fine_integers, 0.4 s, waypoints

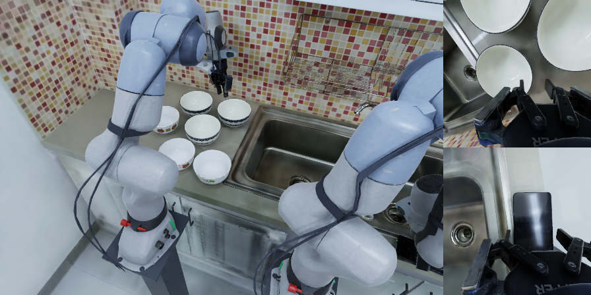R 217 -580 11, 2 -36 -93, -99 12 -7, 88. L 640 253 114, -10 -18 -98, 49 85 -21, 45. Camera -364 -148 903, 64 26 -73, 37 -93 -1
21684,-57964,1110,19050,-21695,4188,8794,64003,25349,11384,-7935,-29683,3086,4517

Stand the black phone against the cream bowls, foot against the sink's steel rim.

21675,-57956,1107,19052,-21693,4188,4808,64017,25466,11393,-7915,-29693,3062,4503
